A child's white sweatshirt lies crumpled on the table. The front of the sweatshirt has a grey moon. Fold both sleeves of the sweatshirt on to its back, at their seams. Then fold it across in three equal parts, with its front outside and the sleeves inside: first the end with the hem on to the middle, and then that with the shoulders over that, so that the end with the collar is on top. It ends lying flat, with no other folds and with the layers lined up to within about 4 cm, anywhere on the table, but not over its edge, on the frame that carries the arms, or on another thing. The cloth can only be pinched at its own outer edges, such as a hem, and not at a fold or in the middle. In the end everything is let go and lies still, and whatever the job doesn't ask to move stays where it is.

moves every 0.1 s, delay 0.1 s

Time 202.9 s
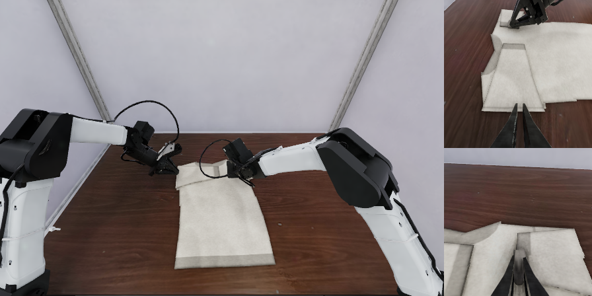C539 R516639393493568573599500510012 L459634380573568503510494401005

R503507496498500498489 L505509527505500492500
R503506496 L503506518504500494500
R503506496 L502502510503500495500
R503506497 L502502508502500496500
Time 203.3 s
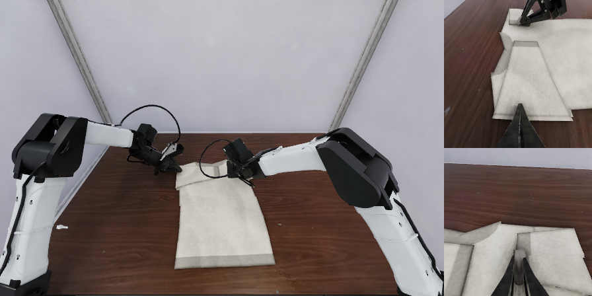C539 R516639393493569572599499510012 L459639387576565506511497401000

R503506497 L502504506501500496500
R503506497 L501505504500500497500
R503506497 L500504503
R503506497 L499504502
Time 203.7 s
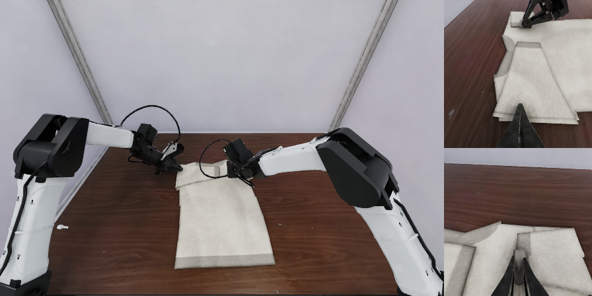C539 R516639393493569572599499510012 L460639388577564507510499401000

R503506497 L499505501
R502505497 L499505501
R502505497 L499505501
R502505497 L499504501
